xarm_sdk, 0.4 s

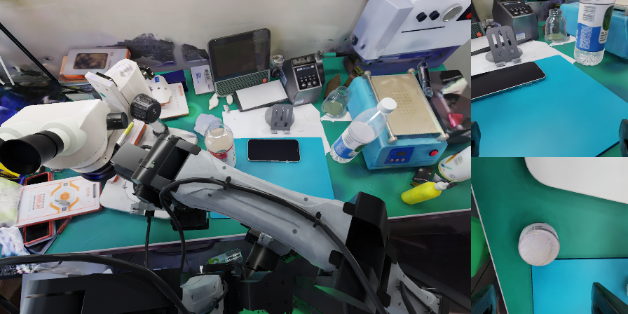R 188 125 83, 2 0 -100, 100 8 2, 67. L 184 -68 79, 89 -42 -18, -43 -90 0, 98. Camera 78 31 596, 42 2 -91, 4 -100 -1
right.set_servo_cartesian([188.4, 124.8, 83.1, 178.8, 0.2, 94.7])
right.set_gripper_position(579)
left.set_servo_cartesian([184.5, -68.2, 78.8, 179.5, -79.8, -24.8])
left.set_gripper_position(845)

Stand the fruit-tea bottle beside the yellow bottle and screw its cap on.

right.set_servo_cartesian([180.4, 128.0, 63.4, 180.1, 1.1, 97.9])
right.set_gripper_position(592)
left.set_servo_cartesian([183.7, -67.1, 74.9, 184.8, -79.3, -30.1])
left.set_gripper_position(847)
